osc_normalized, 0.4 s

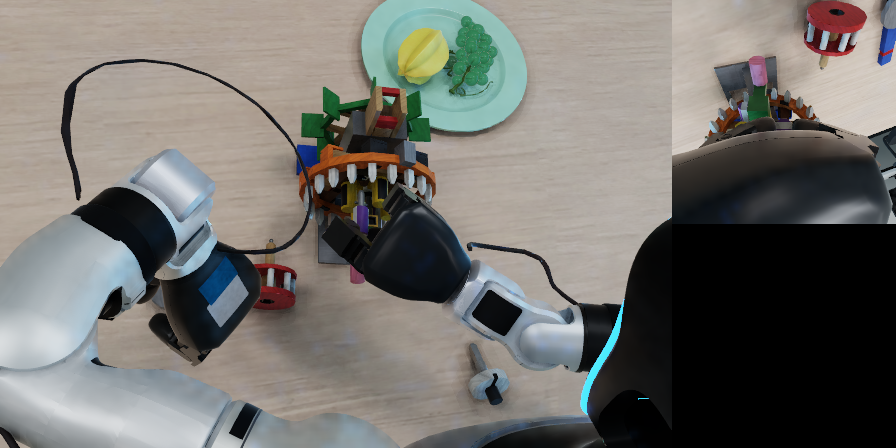R 274 50 125, 53 23 -82, 5 95 30, 13, tips -32 75 131, -33 95 124, -59 42 53. L 195 256 115, 13 62 -77, -70 -49 -52, 15, tips 24 73 117, 24 95 119, 54 44 49. Camera 6 210 728, 41 -20 -89, -6 -98 19

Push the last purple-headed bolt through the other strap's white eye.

[0.000, 0.000, 0.000, 0.000, 0.000, 0.000, 1.00, 0.000, 0.000, 0.000, 0.000, 0.000, 0.000, 0.000, 0.000, 0.000, 0.000, 0.000, 0.000, 0.000, 0.000, 0.000, 0.58, 0.000, 0.000, 0.000, 0.000, 0.000, 0.000, 0.000, 0.000, 0.000]
